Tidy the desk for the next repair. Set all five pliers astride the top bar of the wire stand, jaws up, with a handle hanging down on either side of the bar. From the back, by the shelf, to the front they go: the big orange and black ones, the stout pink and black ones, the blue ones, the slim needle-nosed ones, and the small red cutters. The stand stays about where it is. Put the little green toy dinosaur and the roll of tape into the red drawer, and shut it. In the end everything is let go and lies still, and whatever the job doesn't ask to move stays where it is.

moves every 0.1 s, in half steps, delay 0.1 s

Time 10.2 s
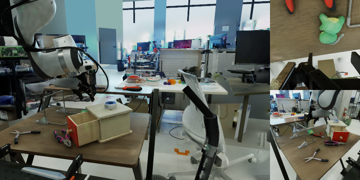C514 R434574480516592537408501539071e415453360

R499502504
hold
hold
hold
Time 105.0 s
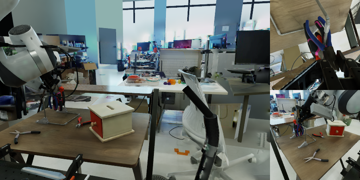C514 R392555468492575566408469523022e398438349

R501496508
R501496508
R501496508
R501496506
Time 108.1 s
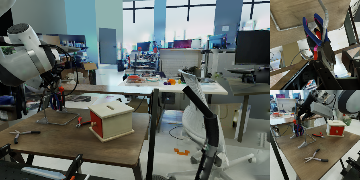C514 R392551468493574567406472521041e397435347

R485462435471476462500
R481466427466470455500
R476478421457460447500
R477488416452454440500
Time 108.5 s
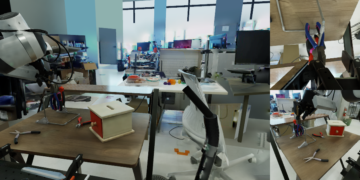C514 R387549460500584554401494509041e400429340

R467512412443446436500
R459530413438442435500
R453550419430438440500
R452562430427436444500
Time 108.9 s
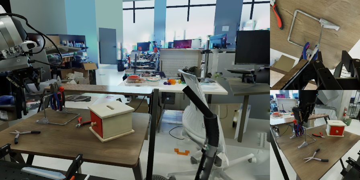C514 R380554445517594528406524476041e399427337

R452576443422436454500
R452586453421438460500
R460590463425444468500
R466588473428448473500
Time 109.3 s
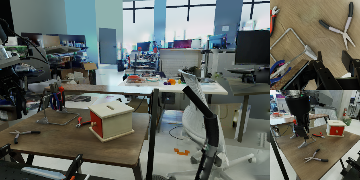C514 R372566432535594499428526436041e394435345

R475576484436458479500
R481564492444464482500
R489546502455474487500
R493534507464480491500
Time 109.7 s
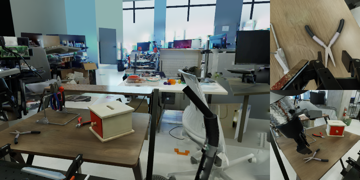C514 R368579426546587480447509416041e388448356

R499516512475488494500
R502504514484494495500
R504492515491498496500
R507484515495502496500
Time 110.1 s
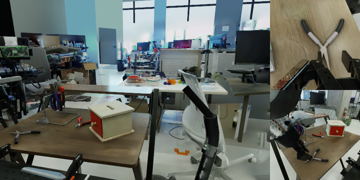C514 R367584425548584474454500411041e386455360

R505480514
R506478512499504494500
R506480512499504494500
R506480512501504496500
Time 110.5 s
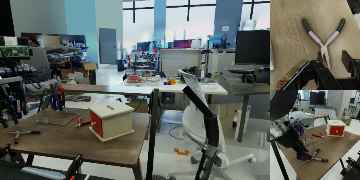C514 R367583426549583474454499411041e386456361

R505484511
R504490508
R505496504
R504502501
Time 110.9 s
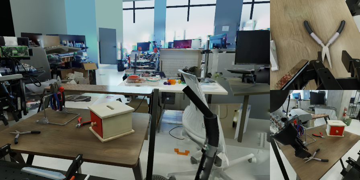C514 R367581427549583473453499412041e386456361

R504504501
R504504501
hold
hold
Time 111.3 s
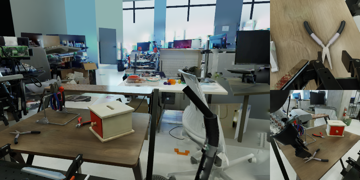C514 R368582427549583473453499412041e386457361

hold
hold
hold
hold
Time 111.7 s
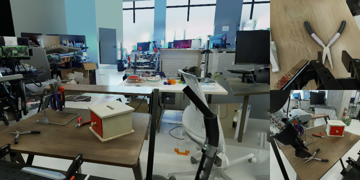C514 R367582427549583473453500412041e386457361

hold
R501504498
R504508498
R507516497
R511526495
R514536495
R515542493
R515546496
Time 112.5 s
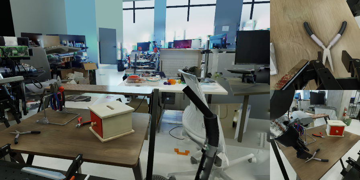C514 R369585426550582472452499412041e386458362

R515546496
R514540498
R511532498
R507524500
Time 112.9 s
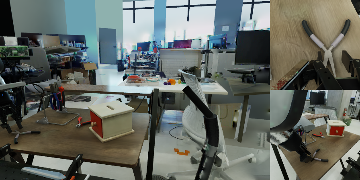C514 R371590425550582472452499412041e387460363

R506516502
R503510502
R503508502
R503508502
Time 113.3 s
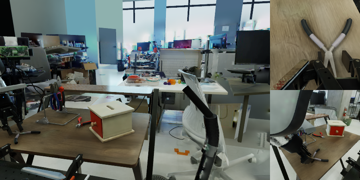C514 R371592425550582472452499412041e387461363

R503508502
R504504501502500501460
R504500501500500500460
R501498498500500500463
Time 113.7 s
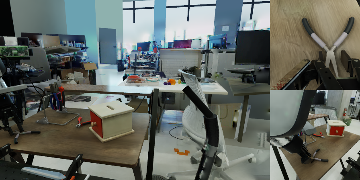C514 R372592425549583473452500412028e387461363

R498500496500500500472
R496500495500500500482
R497500493500500500487
R497500493500500500487
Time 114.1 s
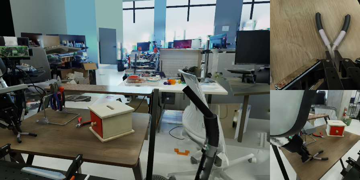C514 R372592426550583474453500412014e387461363

R497500493499500502487
R496500495
R496500495
R496500495
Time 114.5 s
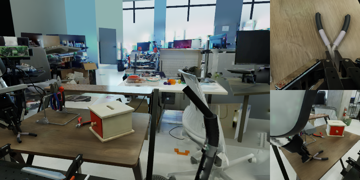C514 R372592426549583474453500412014e387461363

R496500495
R498500496
R498500496
hold
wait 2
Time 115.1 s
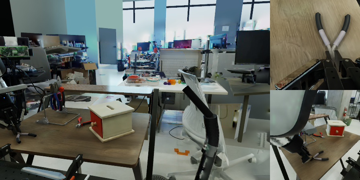C514 R371592425549583473452500412014e387460363

hold
R500498500
R500494500
R500484500501502498490
R502474501
R504452508512506497490
R508432516522510494490
R512404524536516494490
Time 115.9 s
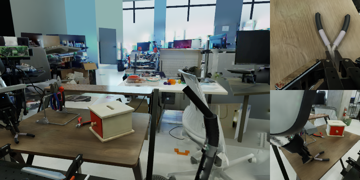C514 R371590424548584473450501413014e387457361

R519386528549520494490
R529364536564528494490
R541350539574532494490
R549340545586538498490
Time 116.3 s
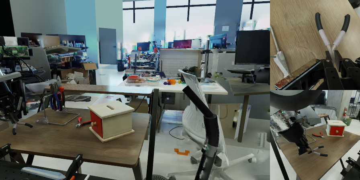C514 R371576429546588489438522425013e389444353

R552334548595542502490
R554336554600544508490
R553342556603544515490
R553356560602542522490
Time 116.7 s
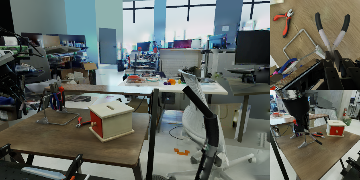C514 R378554438543588521423548459014e393429338

R550372561599542530490
R545394564593538535490
R540412568587534541490
R533432571577528541490
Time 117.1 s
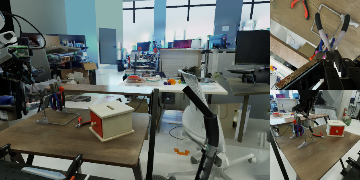C514 R385539447537576553410544500014e396421327

R529446573569524538490
R524462569557520534490
R517470569549516531490
R511478567540510524490
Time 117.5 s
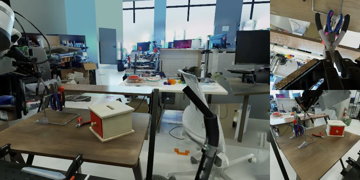C514 R389535452532564570405522523013e398420326

R508486567531506518490
R506490564523504512490
R505492561517502507490
R504488555513500502490
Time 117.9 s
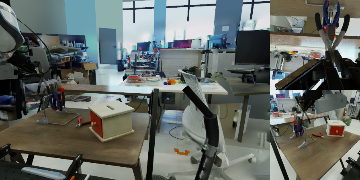C514 R390536455529560575405511529013e398421327

R504484552511498498490
R504480550510496497490
R503478547510496497490
R503478547510496497490
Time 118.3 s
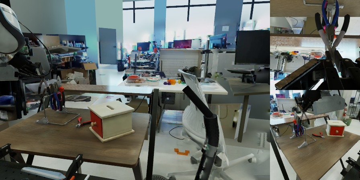C514 R390536456529559575405509530013e398422329

R504480545510496497490
R503484540508496496490
R500490527
R497496515
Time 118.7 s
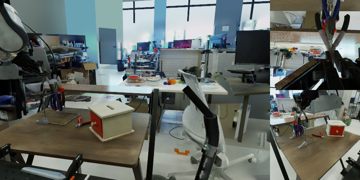C514 R391534461529556577405510528013e398423330

R495498506
hold
hold
R502498497
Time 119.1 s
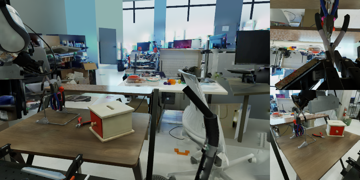C514 R390534462528556578404510528013e398423331

R504498495
R504498495
R504498495
R504498495
R502498497
R501498496
R501498496
R502500497
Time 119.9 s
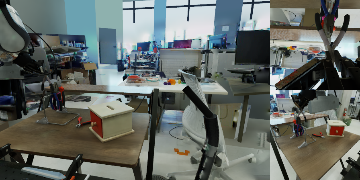C514 R390534462529556578405510528013e398423331

R504502498500502503490
R504508501
R505514504499500504490
R505526506
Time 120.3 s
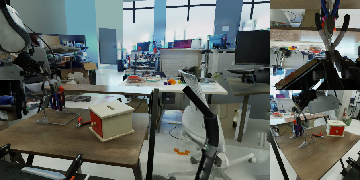C514 R391534462529556578405509529013e398423332

R503538510499500504490
R501552513
R498562516
R498566520
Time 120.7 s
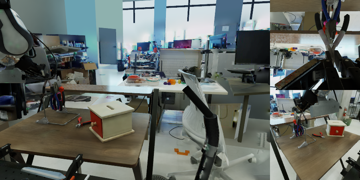C514 R392539461528556578405508529013e398425334

R498568523
R497564525
R498560523
R496550522
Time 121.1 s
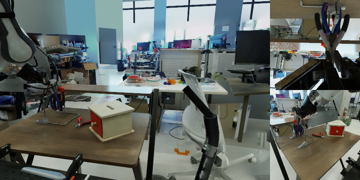C514 R392548462528556578405508529013e398428338

R498540520
R496528519
R497520518
R495514516
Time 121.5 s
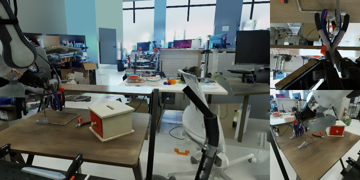C514 R392552462528556578405507529013e397430341

R497512515
R498510513
R498510513
R499510514
R499510514
R499510512
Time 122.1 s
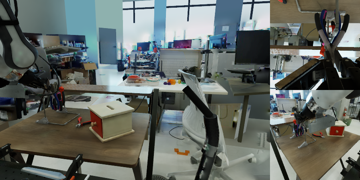C514 R392553463528556578405507529013e397431342

R499508509
R498504503
hold
hold
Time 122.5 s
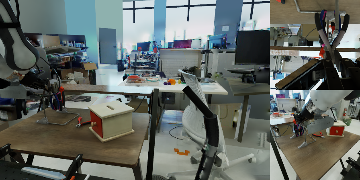C514 R392554465528556578405507529013e397432344

hold
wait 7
R500498497499500502520
R500498497499500502520
R501498498499500502520
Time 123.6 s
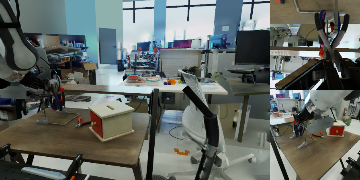C514 R392554465528556578405507529022e397432344

R501498498499500502511
hold
hold
hold
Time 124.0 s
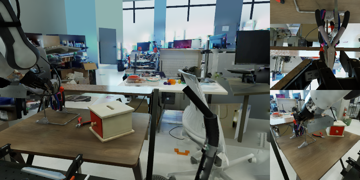C514 R392553465527557578404506529034e398432343

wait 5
R501498496
R499496494
R497488488
R496480482
R501472468497502500500
R506468457496502502500
R521474444492504504515
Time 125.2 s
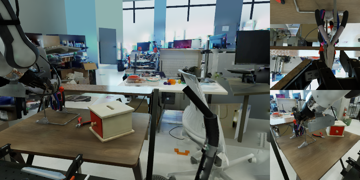C514 R391551462526558577404505529034e398430341

R535480434488506503515
R557496428484508505512
R571508423481508506500
R588530423479510509500
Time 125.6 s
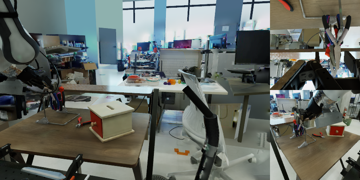C514 R397551453526564573405503531049e401426336

R598548423477512511500
R605572433475512511500
R608588443475510511500
R598598460479508509500
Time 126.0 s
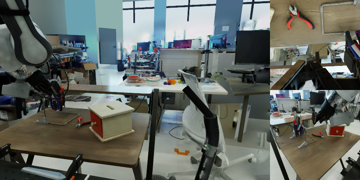C514 R412559442525574563407501537049e406426336

R590606474480508510500
R570602492483508510500
R556596504486506509500
R539580514490504507500
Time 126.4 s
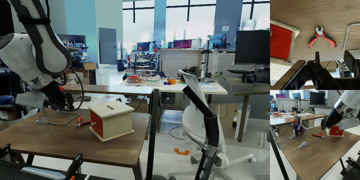C514 R426572436525581554409501541049e412430341

R527568517493502507500
R515552521496502505500
R508538520
R500526520
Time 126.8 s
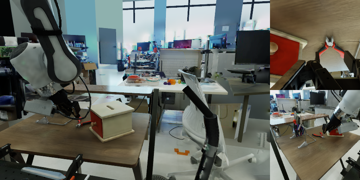C514 R430579436524583550409501542049e415435346

R499518519
R498512516
R499510514
R501510513
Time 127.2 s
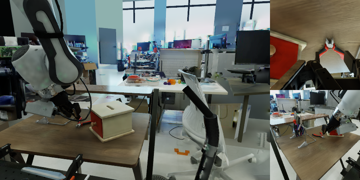C514 R429580437524583550409501542049e416436347

R501512513
R500512510
R500510507
R499506504
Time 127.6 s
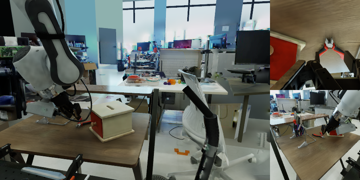C514 R430581438524583551409500542049e416437348

hold
hold
hold
hold
